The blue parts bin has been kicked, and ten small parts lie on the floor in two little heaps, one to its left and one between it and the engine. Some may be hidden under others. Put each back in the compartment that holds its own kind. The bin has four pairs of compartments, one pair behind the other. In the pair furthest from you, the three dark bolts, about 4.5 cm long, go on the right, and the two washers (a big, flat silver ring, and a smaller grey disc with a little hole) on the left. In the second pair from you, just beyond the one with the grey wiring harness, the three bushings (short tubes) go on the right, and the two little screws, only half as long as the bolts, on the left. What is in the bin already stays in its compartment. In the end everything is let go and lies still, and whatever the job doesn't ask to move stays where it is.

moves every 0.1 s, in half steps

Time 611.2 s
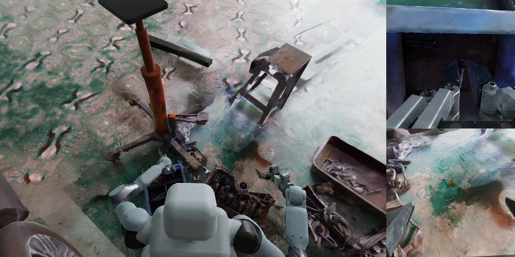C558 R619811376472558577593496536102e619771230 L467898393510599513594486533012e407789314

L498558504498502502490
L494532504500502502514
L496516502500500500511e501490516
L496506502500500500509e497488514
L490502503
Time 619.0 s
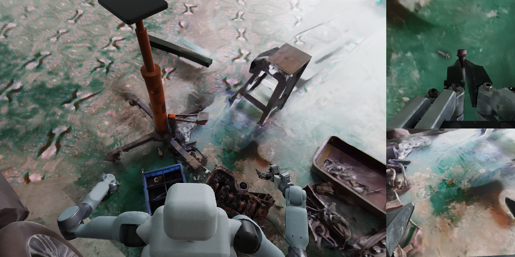C558 R619811376472558577593496536102e619771230 L364889357487599510565501576006e369755279

L592464526498526494495
L612458529498526494495
L631454542500528494495
L637458540500528494495
L639462542502526494495
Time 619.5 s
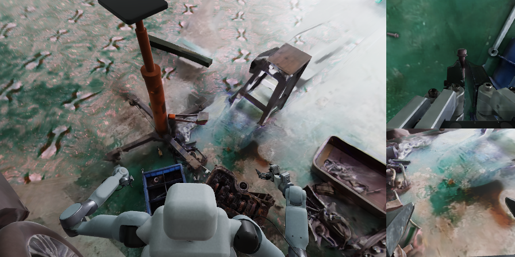C558 R619811376472558577593496536102e619771230 L392878366493599510581499559006e370758283

L635466540500526494495
L639470540500528494495
L635472544502526496495e539558542
L637482542502526496495e545560547
L637488544502526494495
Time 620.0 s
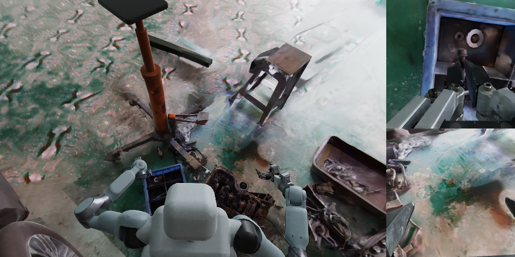C558 R619811376472558577593496536102e619771230 L427872377500599512592496539006e379771293

L633500544502526496495
L629512542502526496495
L625532540500524496495
L615546541500524498495e569528574
L600576536502522498495e568520570
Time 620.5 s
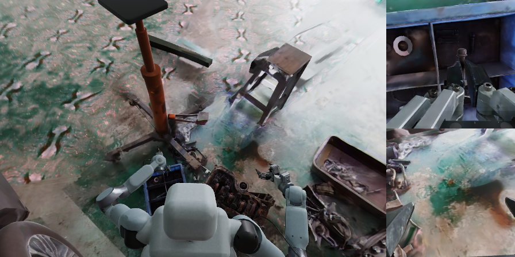C558 R619811376472558577593496536102e619771230 L460878389507599514598491518006e396783309

L580596535502520500495
L551610519498514502495
L531608514498510502495
L504588506498506502495e536500534
L494568500e520490533
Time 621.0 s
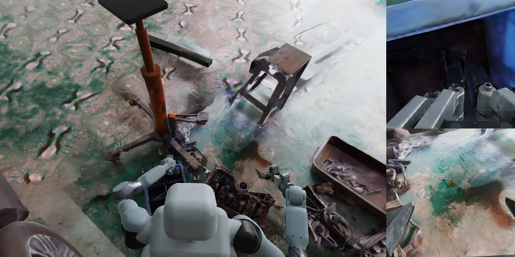C558 R619811376472558577593496536102e619771230 L473900393510599513599489507006e410787319

L486536505500502504514
L494520500498500502511
L498508498498500500509
L498504498e499490510
L496504498e496490508
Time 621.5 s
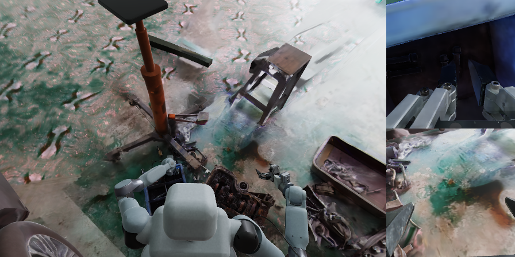C558 R619811376472558577593496536102e619771230 L473903394510599513599489507016e412786322

L490504501
L492504498
L496504496
L498502498
hold
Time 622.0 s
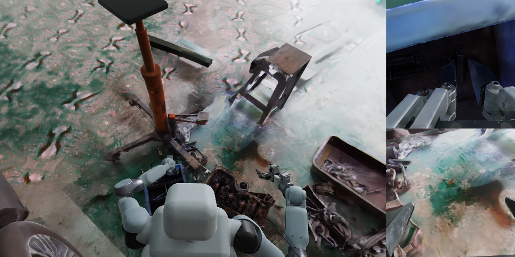C558 R619811376472558577593496536102e619771230 L472904394509599513599490507016e411785322

hold
hold
hold
L496478498500496500500
L492458494500490500500
L477426489498480498500
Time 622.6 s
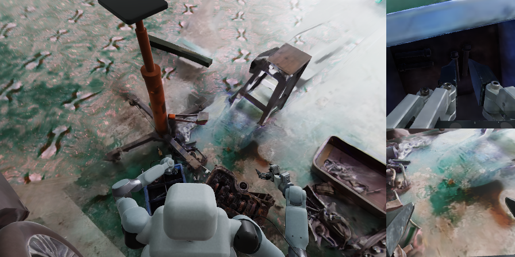C558 R619811376472558577593496536102e619771230 L469900393508599513599491511016e409784321

L467408478494470498500e439468480
L436410472494460498500e426464466
L422418467496456498500
L401440458494450500500
L399454454492450500500
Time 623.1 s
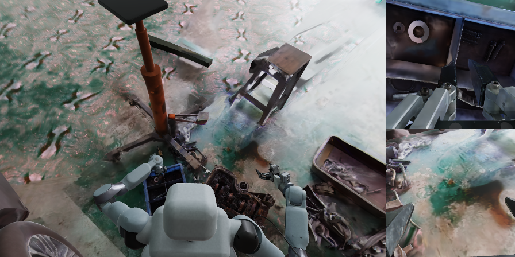C558 R619811376472558577593496536102e619771230 L450881385504600508588493548016e391776311

L393468454492448502500
L387478457494448502500
L385488455496448502500e456476435
L381494455496448504500e462478436
L385502453494448504500
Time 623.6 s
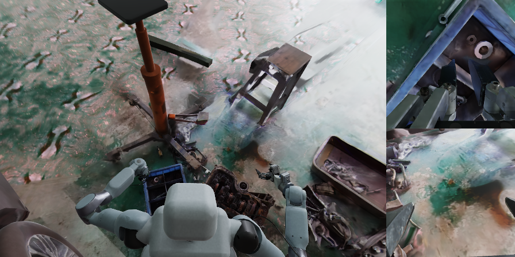C558 R619811376472558577593496536102e619771230 L417877372498600502552499586016e378768295

L381506455494448506500
L377514457496446506500
L375518456498446508500
L375524456498444508500e493504450
L377528455496444508500e501520450
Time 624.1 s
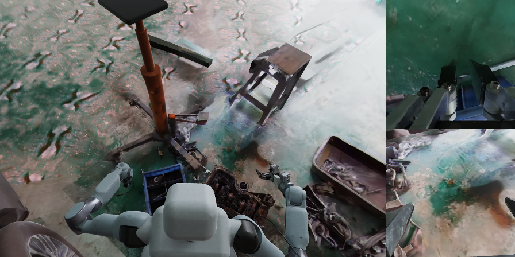C558 R619811376472558577593496536102e619771230 L386880360492600498505503600016e373764284

L383538455498444508500
L387542457499444510500
L405546462499450510500e520544473
L422546471500456508500e531560476
L458544476502466504500
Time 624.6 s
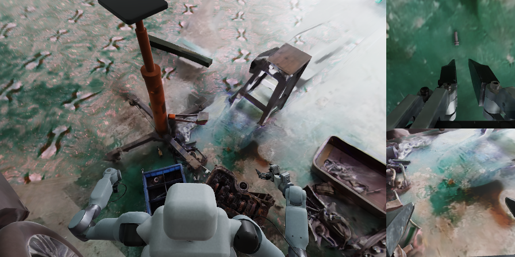C558 R619811376472558577593496536102e619771230 L362891351486599493463502593016e376772277

L471534486500476504500
L492518496500488500500
L498506500e514520495
Le510516493
L508502500
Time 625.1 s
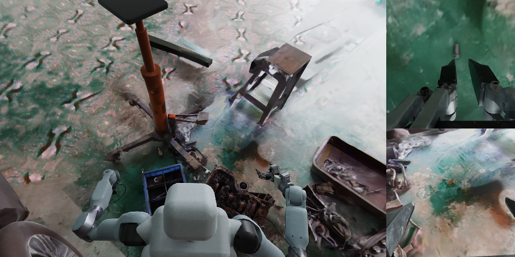C558 R619811376472558577593496536102e619771230 L359894350486599492455501590016e379776277

L504502500
L504502500
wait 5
L498530498500502500500
L496560496500504500500
L495572490
L489564491e539544514
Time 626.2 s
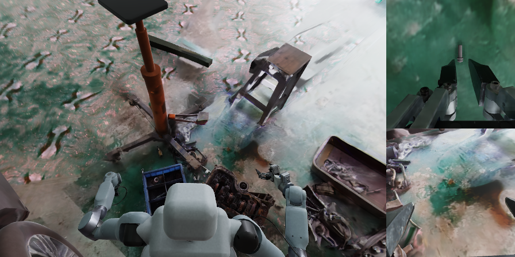C558 R619811376472558577593496536102e619771230 L360905350486599492458501591016e384781279

L488542495e533534510
L496530496
L492514502
L496510502
L496504500500500502484
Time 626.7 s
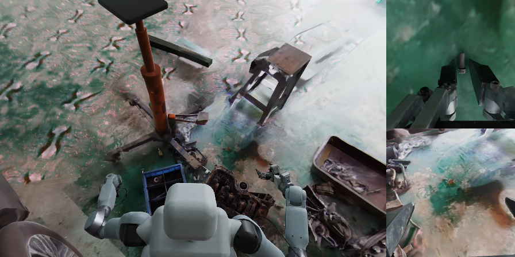C558 R619811376472558577593496536102e619771230 L359910349486599492457501590016e388786280

L498502500500500502484
L500502500500500500491
hold
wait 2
L502488500
L504474502
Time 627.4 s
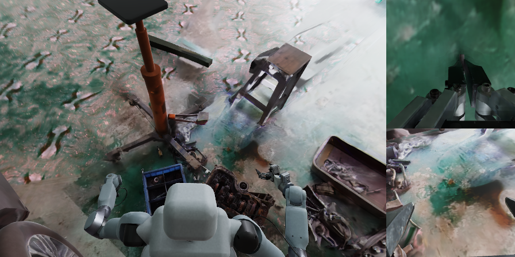C558 R619811376472558577593496536102e619771230 L359910349486599492457501590004e388786280

L504444504
L504422508
L505410512
L509410511e474470474
L507444510e489488483
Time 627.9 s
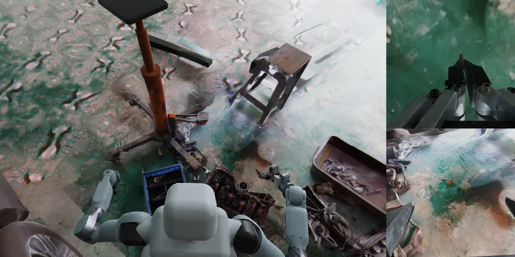C558 R619811376472558577593496536102e619771230 L360892350486599492457501590004e381779274

L504480508
hold
hold
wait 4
L518488495500516496497
L537478490500530492497
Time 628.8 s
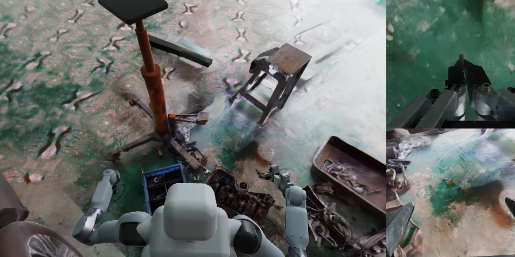C558 R619811376472558577593496536102e619771230 L363889349487599493464502593004e379776272

L571462482499542490497
L599450476501550488497
L621446473503554488497
L622448470503554488497e482462461
L630456468503552488497e488472469
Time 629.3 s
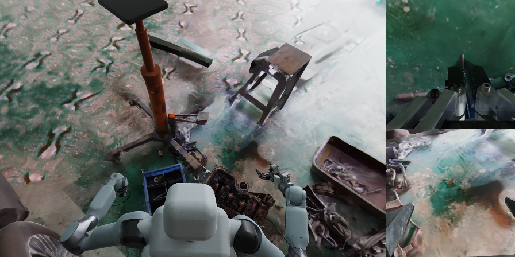C558 R619811376472558577593496536102e619771230 L388878343495600498506502600004e373766263

L628460470505550490497
L630468470507552490497
L632476466505554490497
L634492464506554492497
L636502470507554492497
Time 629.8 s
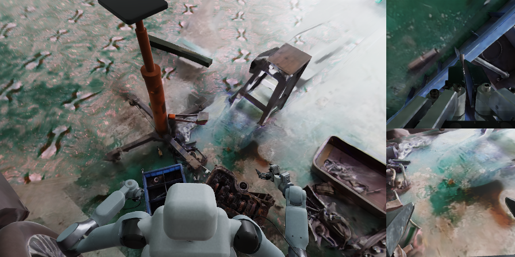C558 R619811376472558577593496536102e619771230 L419872337502600505550495586004e373764261

L637528472507552490497
L627546476509548491497
L605576480508540494497
L587596485506536494497
L551604489502524498497
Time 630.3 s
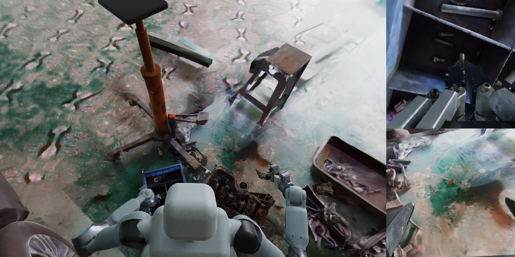C558 R619811376472558577593496536102e619771230 L446888334511599511578485561004e381778261

L530600494500516500497e548558499
L512578499500510500497e538542496
L506560498500504498497
L498536500500502500514
L500520496498502500511
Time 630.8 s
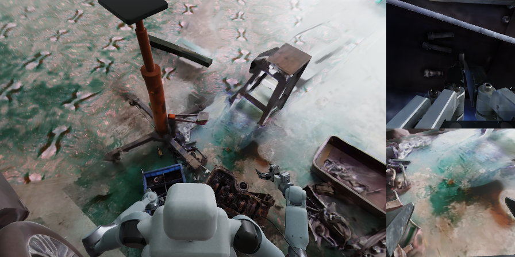C558 R619811376472558577593496536102e619771230 L449903334512599511582484556006e388786261

L502508498498502500508
L502504498
hold
hold
hold
hold
